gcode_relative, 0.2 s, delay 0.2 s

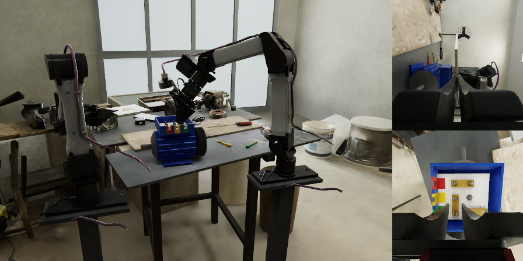R 255 -9 163, 1 65 -76, 100 -1 0, 25. L 352 221 188, 64 -77 -1, 2 1 100, 4. Camera -779 217 484, 91 -26 -32, -27 -96 0

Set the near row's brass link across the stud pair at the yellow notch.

T1 G91 G1 X-0.4 Y-0.3 Z-0.1 A0.2 B-0.2 C0.1 S24.6
T2 G91 G1 X0.0 Y0.0 Z0.0 A0.0 B0.0 C0.0 S0.0
